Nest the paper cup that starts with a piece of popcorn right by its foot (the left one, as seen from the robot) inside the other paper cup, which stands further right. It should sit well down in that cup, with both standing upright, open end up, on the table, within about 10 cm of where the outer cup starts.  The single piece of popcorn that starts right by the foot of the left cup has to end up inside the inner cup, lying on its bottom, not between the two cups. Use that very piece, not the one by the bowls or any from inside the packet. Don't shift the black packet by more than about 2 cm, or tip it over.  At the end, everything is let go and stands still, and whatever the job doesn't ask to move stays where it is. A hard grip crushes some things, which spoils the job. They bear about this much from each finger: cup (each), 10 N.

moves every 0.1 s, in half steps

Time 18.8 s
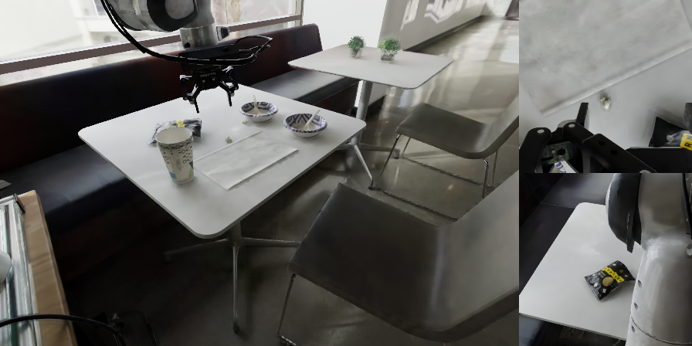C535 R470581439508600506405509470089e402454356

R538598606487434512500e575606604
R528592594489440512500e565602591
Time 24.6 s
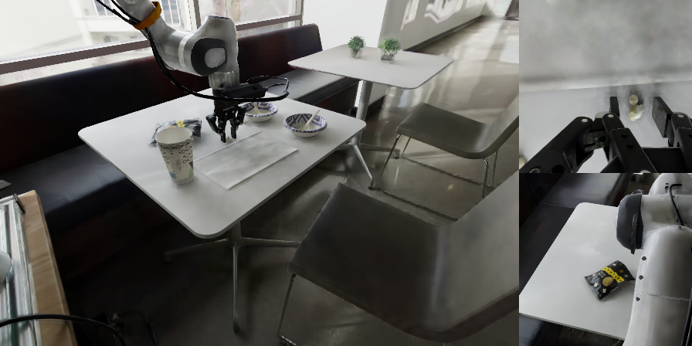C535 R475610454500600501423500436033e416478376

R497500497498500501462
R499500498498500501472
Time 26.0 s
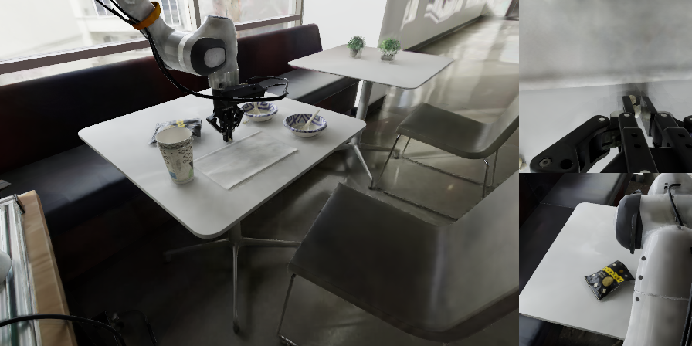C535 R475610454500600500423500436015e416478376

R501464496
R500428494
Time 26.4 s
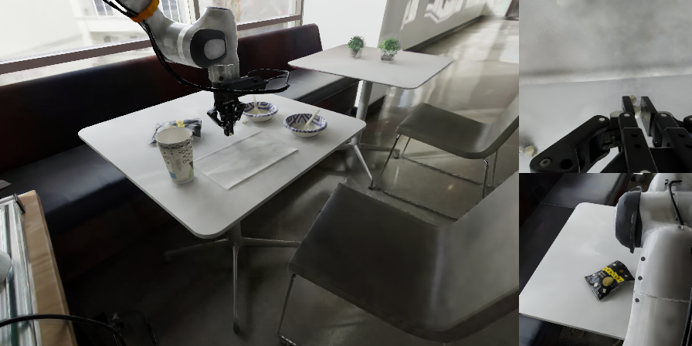C535 R476603455500600501423501436015e414475374

R478380465
R476420466
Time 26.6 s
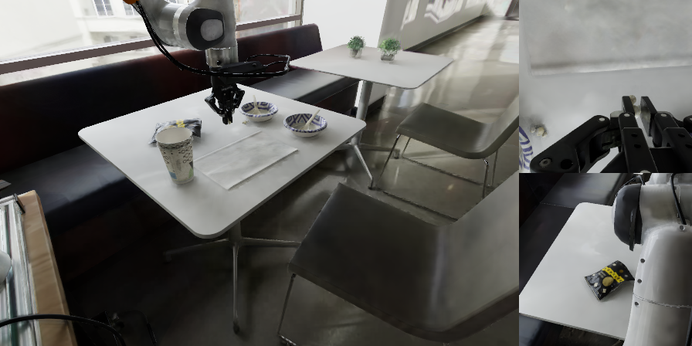C535 R475593454501600501423501436015e412470371

R480464471
R484492476
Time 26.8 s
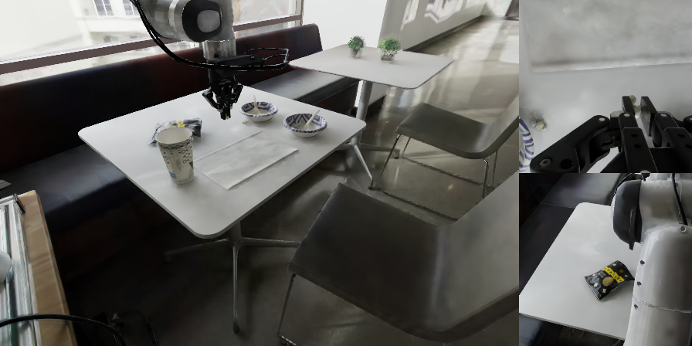C535 R474590453501600501423501436015e411467369

R488500483
R492498488
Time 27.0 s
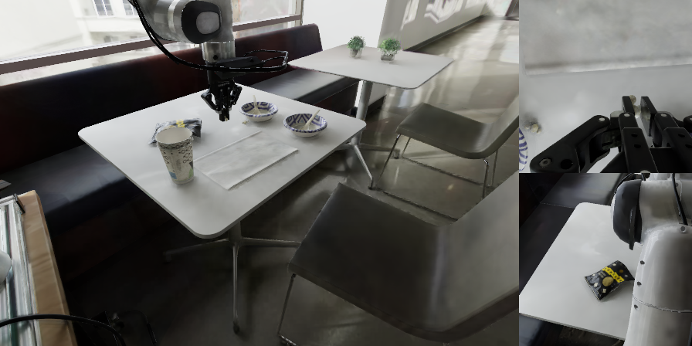C535 R473591451500600500423500436015e411467369

R495492491
R498490494
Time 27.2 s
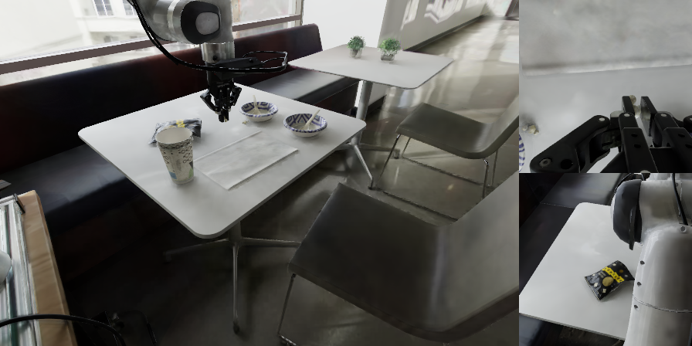C535 R473591451500600500423500436015e411467369

R499490496
R499494498
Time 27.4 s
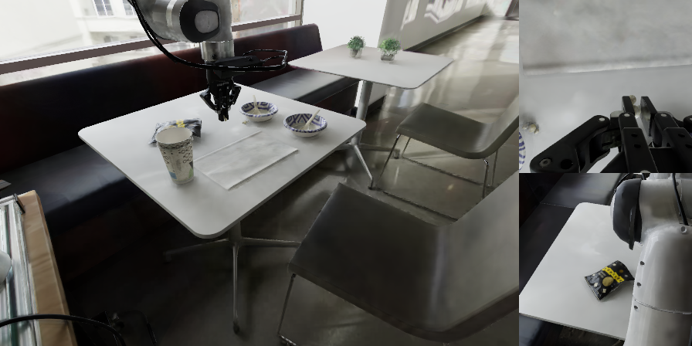C535 R473590451500600500423500436015e410466368

hold
hold
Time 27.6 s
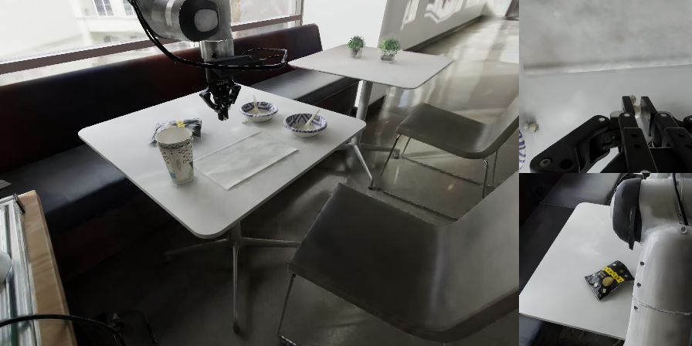C535 R473590450500600500423500436015e410466368

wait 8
R499496496e501498496
R493482477e492480482
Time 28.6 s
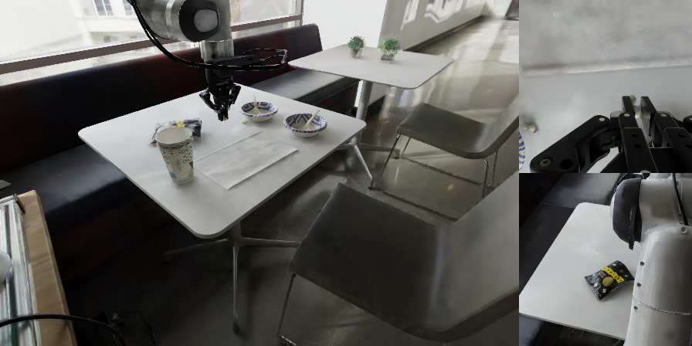C535 R473590450500600500423500436014e410465368

R480462450501504502490e477456459
R463438415e459428429
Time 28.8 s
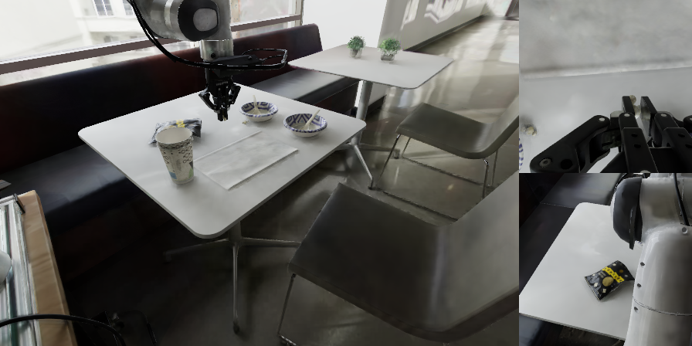C535 R472589448500600499422500437014e409464366

R443420380501506502490e436404399
R424410352502508499490e414390374
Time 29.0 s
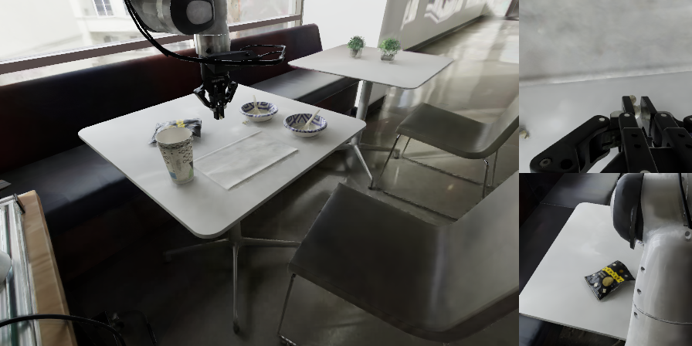C535 R470584440499600499421499438014e406458361

R405412333502508499490e398390356
R394424324504508499490e386400347
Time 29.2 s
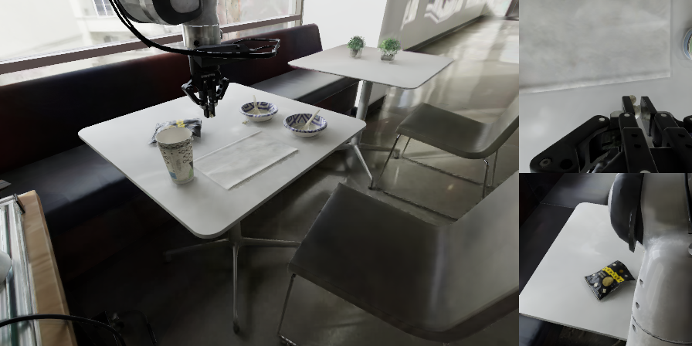C535 R464578429499600498420498440014e400451352

R391440329504506499490e383416348
R398458344505506496490e388436359
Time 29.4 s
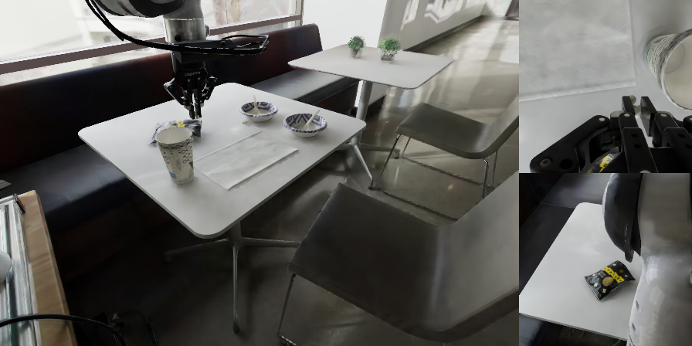C535 R457575417498600497419497441014e393445343

R413472370505504496490e401456380
R435482409507504496490e423472409
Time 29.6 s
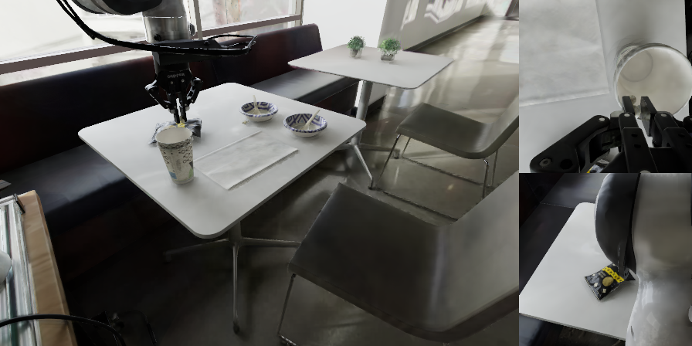C535 R451573408498600497418497442014e387442335

R462486447507502496490e450484440
R484490476505500496490
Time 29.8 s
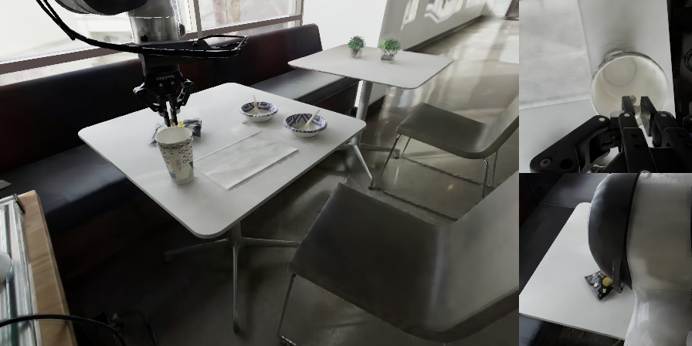C535 R447572403498600498418497443014e383441331

R496492493505500496490
R503494501
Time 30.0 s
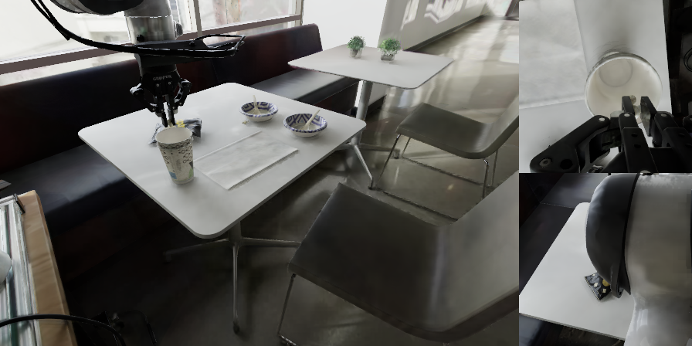C535 R447572403498600498418497443014e383441330

R506494505
R506494505
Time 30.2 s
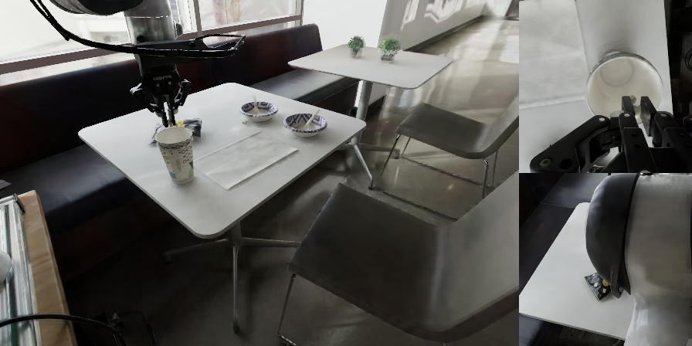C535 R447572403499600499418498443014e382441330

R503494503
R502494499
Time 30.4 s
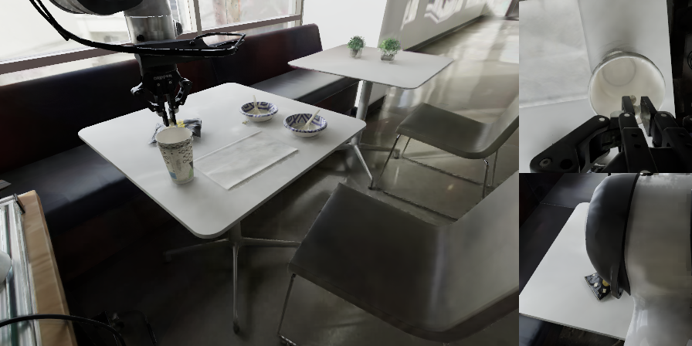C535 R447572403500600499418499443014e382441329

R500496500
hold
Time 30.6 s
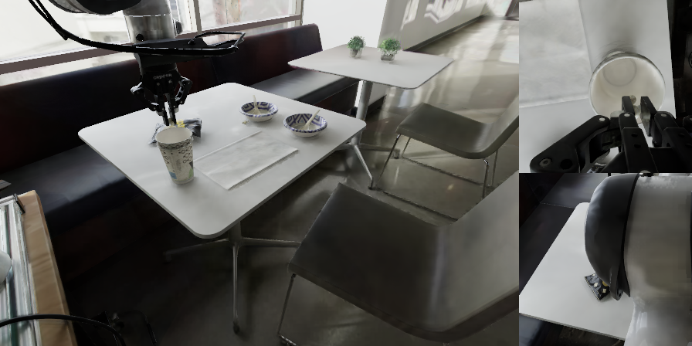C535 R448572403500600500418500443014e382441329

hold
hold
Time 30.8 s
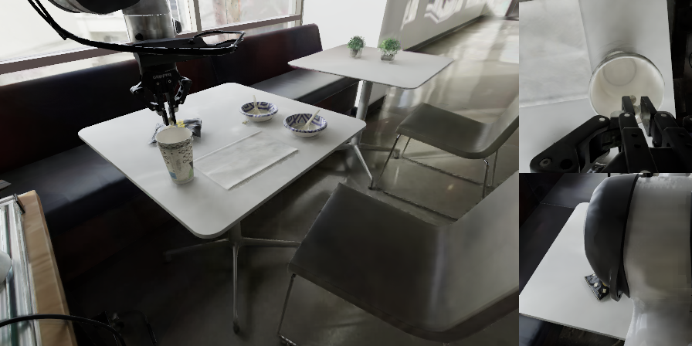C535 R447571403500600500418500443014e382440329

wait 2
R503530501
R505554503
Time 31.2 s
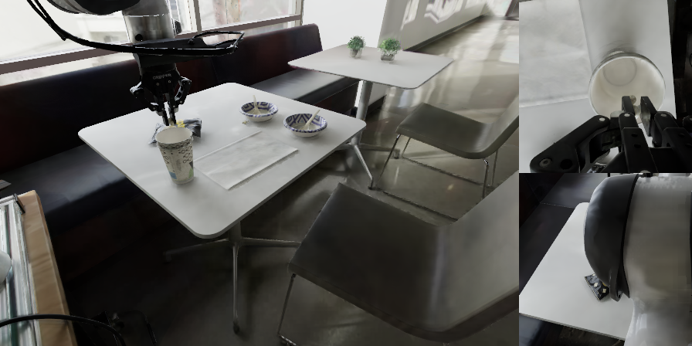C535 R447572403501600500418501443014e382441329

R505562503
R506570505
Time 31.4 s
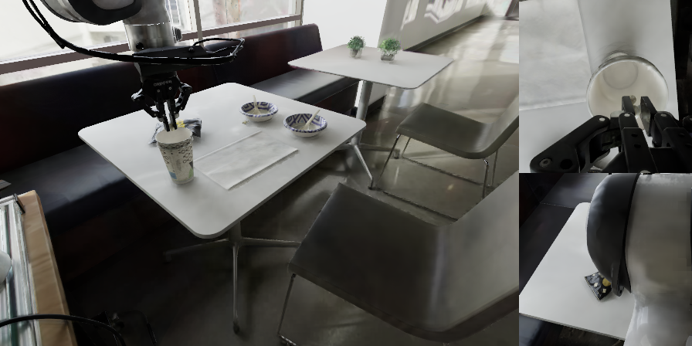C535 R447576403501600501418501443014e384441331

R506566506
R506558506
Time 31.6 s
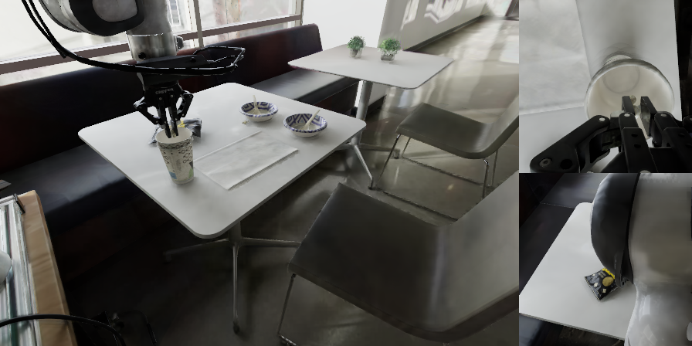C535 R447580403501600500418501443014e386442333

R506550506
R504542507
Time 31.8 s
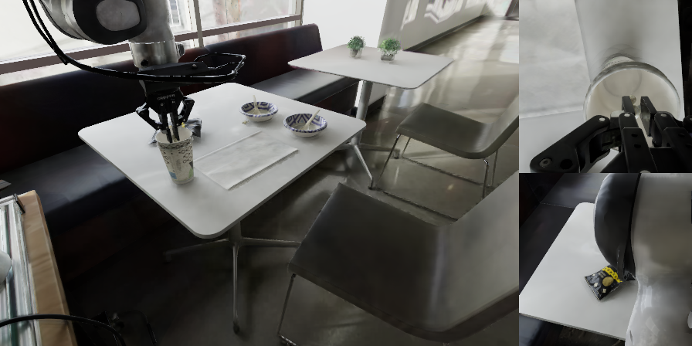C535 R448583403501600500418501443014e387442335

R504536507
R504532507
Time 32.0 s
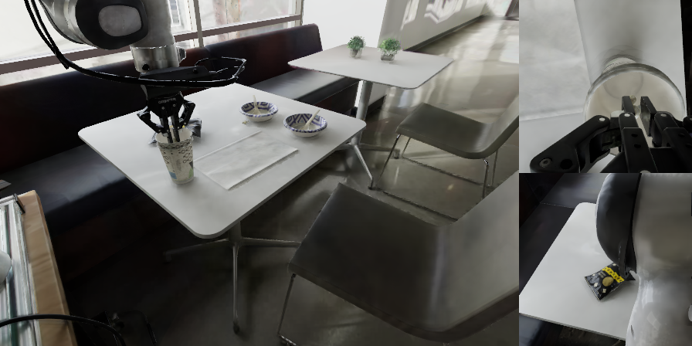C535 R448585403501600500418501443014e389443337

R504532505
R504532505
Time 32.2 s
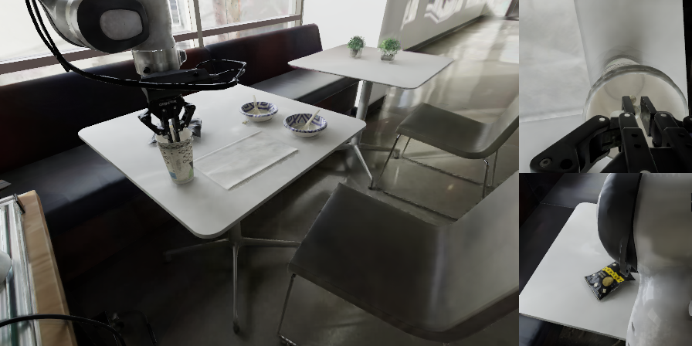C535 R448586403501600500418501443014e389443337

R504530505
R504524505
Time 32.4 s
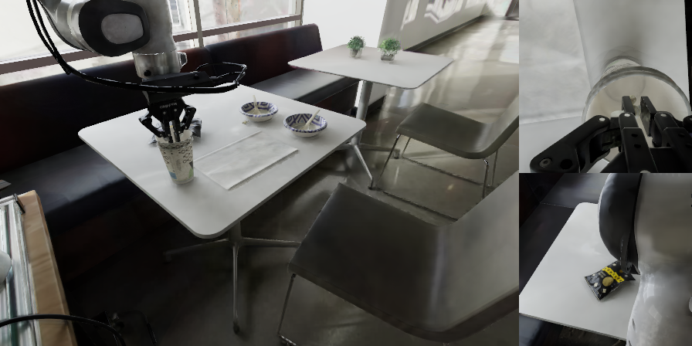C535 R448588403501600500418501443014e390443338

R502518506
R502514506
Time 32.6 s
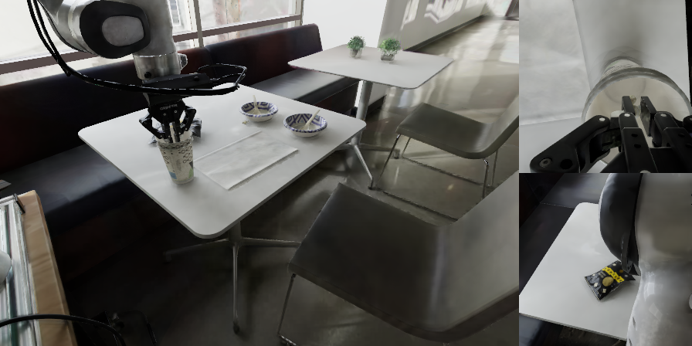C535 R448588403501600500418501443014e391444339

R504512505
R504510505
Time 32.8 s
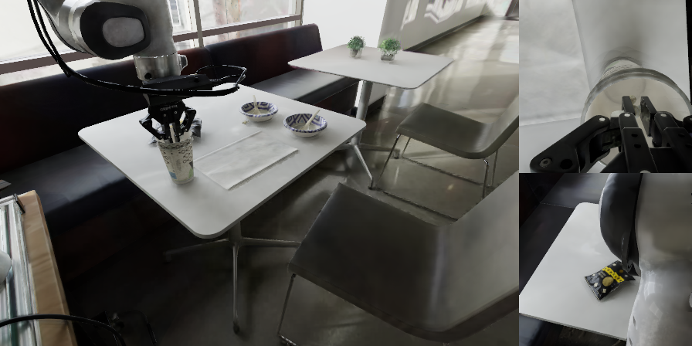C535 R448589403500600500418500443014e391444339

R504508505
R504504505
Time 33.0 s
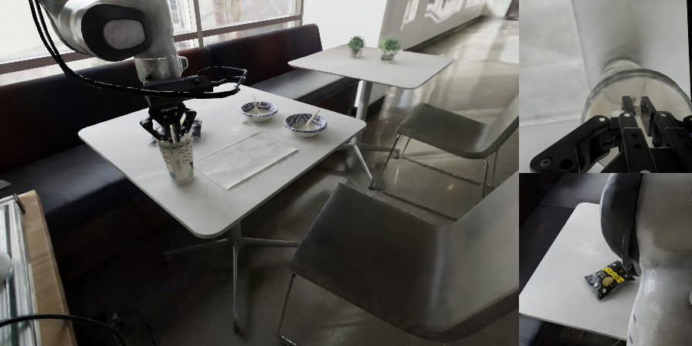C535 R448590403500600500418500443014e391444340

R504500505
R503500503
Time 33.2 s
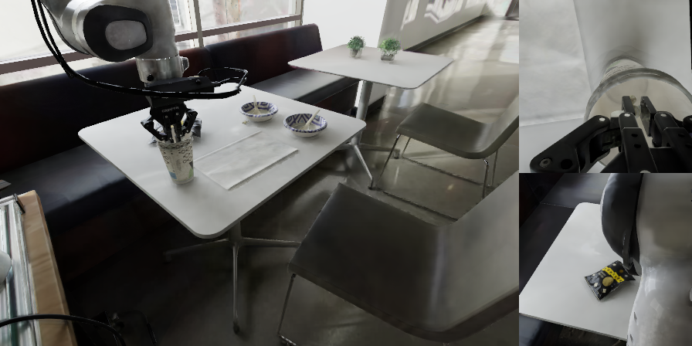C535 R448590403500600500418500443014e392444340

hold
hold
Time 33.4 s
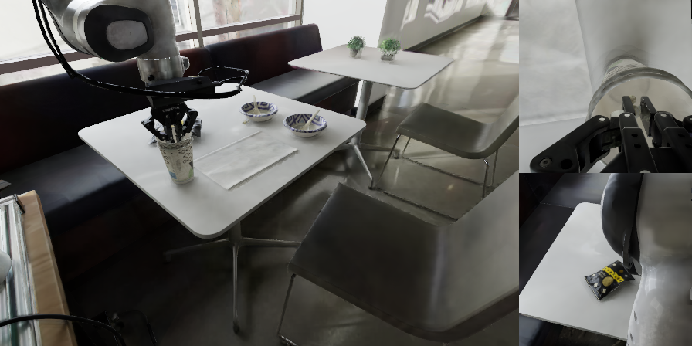C535 R448590404500600500418500443014e392444340

hold
hold
R499498498500500500514
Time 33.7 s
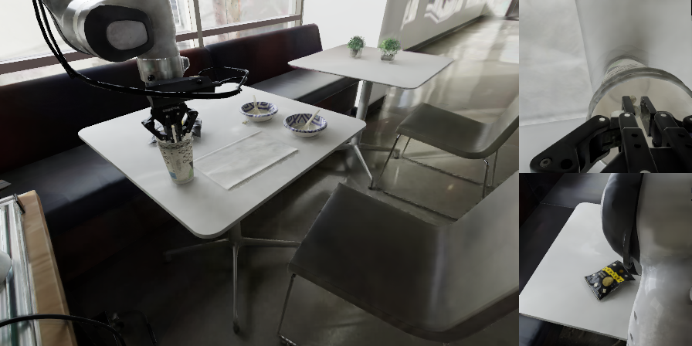C535 R448590404500600500418500443014e392444340

R499498498500500500508
R499498498500500500508
